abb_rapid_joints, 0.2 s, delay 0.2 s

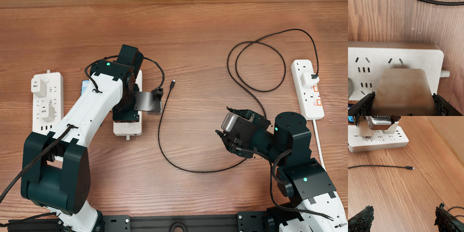R joints 14 45 30 -19 -27 -45, 249 -111 196, 61 61 -51, 79 -46 40, 55. L joints -17 106 77 -61 1 72, 318 145 90, 0 -1 -100, -100 0 0, 48. Camera 47 29 905, 30 -1 -95, -3 -100 0
T_ROB_R: MoveAbsJ [14.2,45.4,30.3,-18.6,-27.1,-44.8], vmax, fine, tool0;
T_ROB_R: g_MoveTo 54.7;
T_ROB_L: MoveAbsJ [-17.5,105.9,77.0,-61.4,0.6,72.0], vmax, fine, tool0;
T_ROB_L: g_MoveTo 47.5;

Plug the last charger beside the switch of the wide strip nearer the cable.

T_ROB_R: g_MoveTo 55.8;
T_ROB_L: MoveAbsJ [-16.9,106.3,78.4,-61.6,0.7,72.0], vmax, fine, tool0;
T_ROB_L: g_MoveTo 4.1;
